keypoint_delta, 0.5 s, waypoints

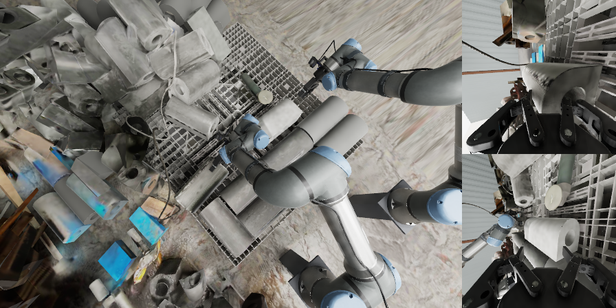R 354 1018 528, -65 55 -53, 43 84 34, 87. L -79 1095 173, -60 37 -71, 24 93 28, 56. Camera 1204, 1 97 22, 100 -1 0

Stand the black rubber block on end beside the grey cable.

R500500500498497499502504502 L494462494488459486507523509
